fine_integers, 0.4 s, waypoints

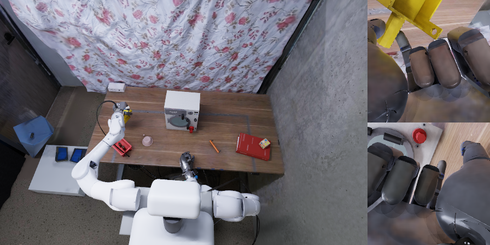R 411 -65 40, 83 -53 -17, -55 -80 -22, 31, tips -63 -141 232, -63 -183 231, -25 -141 141, -5 -144 132, 11 -151 128. L 650 407 186, 15 -12 -98, 72 69 2, 15, tips -67 151 213, -68 179 218, -35 149 126, -21 153 116, -2 162 108. Camera -126 -21 1383, 52 2 -86, 7 -100 2
41089,-6504,4022,20730,-8631,18724,3109,-6325,-14127,23215,-6291,-18265,23069,-2471,-14145,14111,-513,-14351,13152,1077,-15131,12819,65044,40738,18643,11648,27142,-807,1501,-6665,15125,21344,-6827,17878,21782,-3482,14919,12554,-2145,15346,11625,-248,16218,10835

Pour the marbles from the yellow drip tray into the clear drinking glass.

41098,-6511,4028,20736,-8615,18717,2996,-6340,-14107,23220,-6275,-18223,23058,-2472,-14146,14110,-513,-14352,13152,1076,-15132,12818,65026,40752,18839,11587,27077,-844,0,-6657,15117,21348,-6822,17867,21780,-3486,14924,12543,-2147,15348,11621,-249,16218,10835
